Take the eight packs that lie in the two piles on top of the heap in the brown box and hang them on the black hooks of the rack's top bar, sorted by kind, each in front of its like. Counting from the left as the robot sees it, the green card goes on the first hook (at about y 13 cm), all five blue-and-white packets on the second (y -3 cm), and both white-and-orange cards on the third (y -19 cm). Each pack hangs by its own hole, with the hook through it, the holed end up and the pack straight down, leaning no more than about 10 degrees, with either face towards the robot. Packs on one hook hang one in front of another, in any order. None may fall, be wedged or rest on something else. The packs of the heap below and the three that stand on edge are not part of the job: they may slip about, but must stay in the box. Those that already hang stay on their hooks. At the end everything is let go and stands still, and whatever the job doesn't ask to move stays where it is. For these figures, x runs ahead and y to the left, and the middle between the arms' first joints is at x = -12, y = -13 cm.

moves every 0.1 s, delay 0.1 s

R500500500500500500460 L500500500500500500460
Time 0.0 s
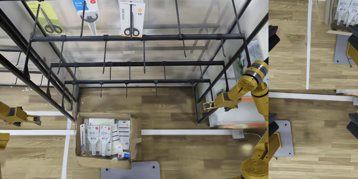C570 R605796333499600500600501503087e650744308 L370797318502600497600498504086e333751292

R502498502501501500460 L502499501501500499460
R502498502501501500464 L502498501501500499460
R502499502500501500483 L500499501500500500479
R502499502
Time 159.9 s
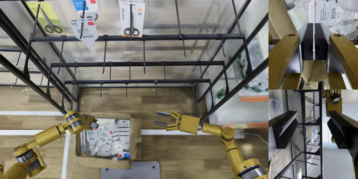C570 R531822332406520527472497404044e633788242 L440880332517598505454512412002e374778283

L510494495
L513497494
L514497493
L511498495
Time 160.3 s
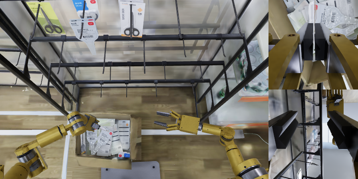C570 R531822332406520527472497404044e633788242 L444878330517598505454512412002e376779283

L511498495
L512498494
L514498494
L511498495
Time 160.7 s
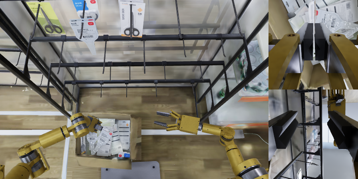C570 R531822332406520527472497404044e633788242 L448877328517598505454512412002e378779282

L511500495
L512501495
L510501495
L504505498
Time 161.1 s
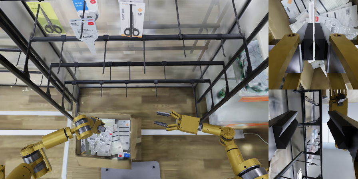C570 R531822332406520527472497404044e633788242 L453877326517598505454512412002e381779282

L500509499
L496507501499498500499
L493503503
L492501505500497500499
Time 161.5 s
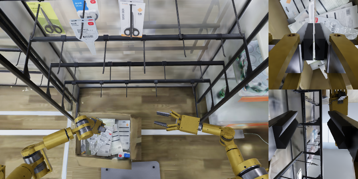C570 R531822332406520527472497404044e633788242 L451879326517598505456512411002e381779282

L491501505500497500499
L492501504500497500499
L491501505500497500499
L491502504500497500499
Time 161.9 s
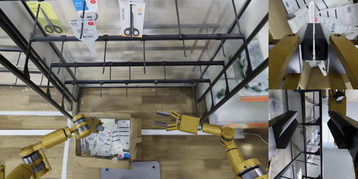C570 R531822332406520527472497404044e633788242 L448880328517598505460512409002e379779281

L491502504
L496497501500497500499
L501491499500497500499
L498488500500496500499
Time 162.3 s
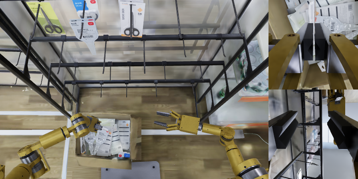C570 R531822332406520527472497404044e633788242 L446878329516599506464512407002e377779281

L492487503500495500499
L490492504500497500499
L491498504
L493501503500498500499
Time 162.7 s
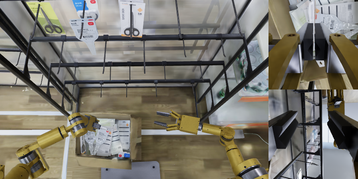C570 R531822332406520527472497404044e633788242 L442875331515599507468512406002e375779281

L494501503
L494500502
L494500502
L496500501
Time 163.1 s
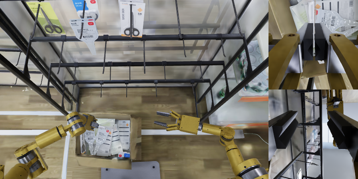C570 R531822332406520527472497404044e633788242 L440875332515599507469512406002e374779281

L497501501
L497501501500499500499
L497501501
L497501501
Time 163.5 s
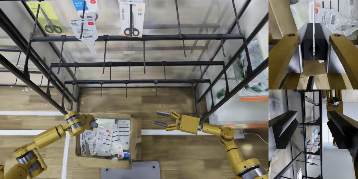C570 R531822332406520527472497404044e633788242 L439876332515599507470512405002e373779281

L497500501
L497500501
L497501501
L497501501
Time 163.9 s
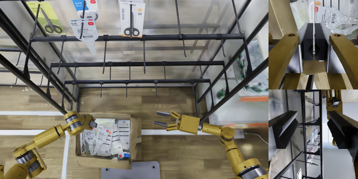C570 R531822332406520527472497404044e633788242 L438876333515599507470512405002e372779281

L498500501
L498500501500499499499
L498501501
L497502500
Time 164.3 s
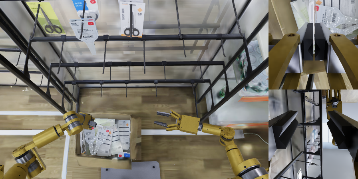C570 R531822332406520527472497404044e633788242 L437876333516598508471512405002e372779281

L498501500
L497500501
L497500501
L498501501
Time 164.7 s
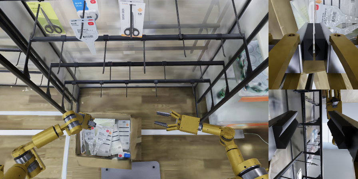C570 R531822332406520527472497404044e633788242 L436876334516598507471512405002e371779281

hold
hold
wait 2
L499500499
L498501499500501501499
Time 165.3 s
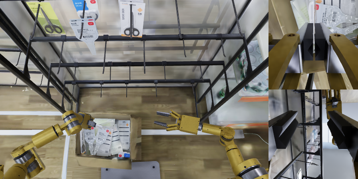C570 R531822332406520527472497404044e633788242 L436876334516598508471512405002e371779281

L498501499
L499500499500502500499
L498501498
L498501499
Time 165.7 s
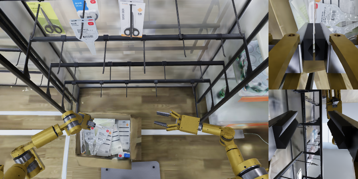C570 R531822332406520527472497404044e633788242 L435877333515599507469512406002e370779281

L498501499500501500499
L498501499500502500499
L498501499500502500499
L499501498
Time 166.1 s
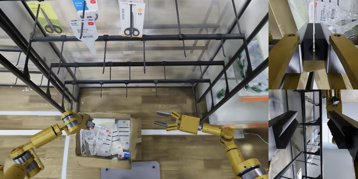C570 R531822332406520527472497404044e633788242 L434877333516599507467512406002e369779281

L499501498500502500499
L499501498
L498500499500501500499
L498501499500502500499
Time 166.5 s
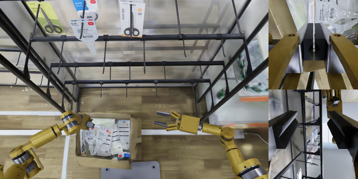C570 R531822332406520527472497404044e633788242 L433878333516599506465512407002e369779281

L499501499
L499501499
L499502499
L500502500
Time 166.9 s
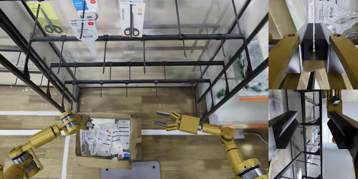C570 R531822332406520527472497404044e633788242 L433878332516599506464512408002e368779281

L500503499
L500503499
L499502499
L499502500
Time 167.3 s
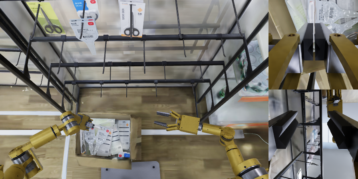C570 R531822332406520527472497404044e633788242 L433879332516599506464512408002e368779280

L500502500
L500502499
L500503499
L500503500
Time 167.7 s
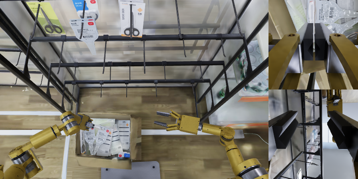C570 R531822332406520527472497404044e633788242 L433880332516598506464512408002e368779280

L500500500
L500500500
hold
hold
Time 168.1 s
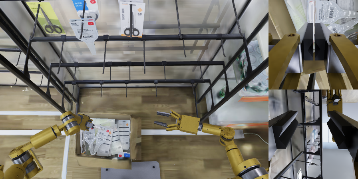C570 R531822332406520527472497404044e633788242 L433880332516599506464512408002e369779281

L501498501
L502495503500502500499
L503494508
L505494512
L506495514
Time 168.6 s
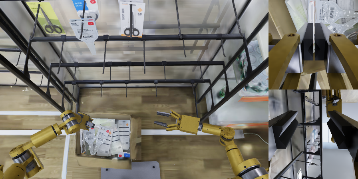C570 R531822332406520527472497404044e633788242 L434879334516599505462511408002e370778282

L506495514
L504496510
L503498507
L503501506
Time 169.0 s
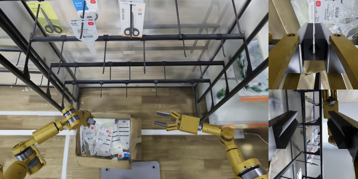C570 R531822332406520527472497404044e633788242 L435878338516599505462511408002e373777285

L502503504
L501504502
L499504497
L498503493
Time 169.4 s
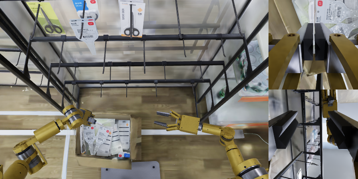C570 R531822332406520527472497404044e633788242 L436879339516599506462511408002e373777285

L497503490
L495505487
L495505487
L495506486
